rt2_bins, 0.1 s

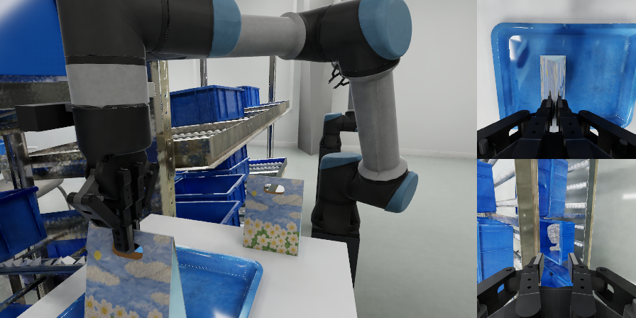R 21 -240 334, 69 0 -72, -72 0 -69, 32. L 275 1238 168, 0 0 -100, 1 -100 0, 4. Camera 59 1494 346, 28 -92 -26, -96 -29 0

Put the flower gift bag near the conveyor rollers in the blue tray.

0 128 128 128 128 128 128 161 128 128 125 127 127 128 164
